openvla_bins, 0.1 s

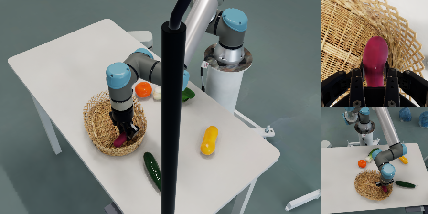R -130 107 1236, 0 68 73, 73 50 -47, 36. Camera 1012, 0 -69 -73

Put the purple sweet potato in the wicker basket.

128 128 129 128 128 128 0
